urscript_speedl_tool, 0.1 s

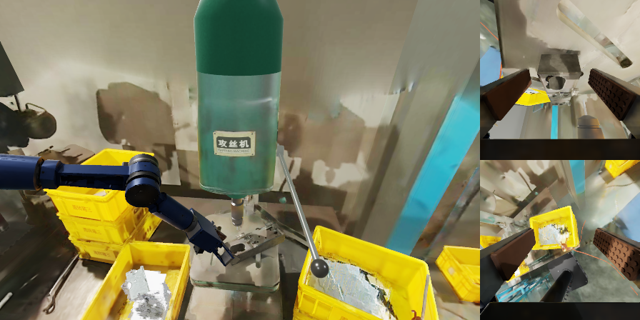R 500 296 235, -3 84 55, 78 36 -52, 75. L -26 547 441, 49 83 27, -47 0 88, 75. Base. Camera 866, 0 50 87, 100 0 0

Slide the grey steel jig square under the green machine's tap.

speedl(in_tool([0.000, 0.000, 0.000, 0.00, 0.00, 0.00]), a=5) # right
rq_move(1) # right
speedl(in_tool([0.001, 0.000, 0.055, 0.00, 0.00, 0.00]), a=5) # left
rq_move(10) # left
set_base([0.000, 0.000, 0.00])
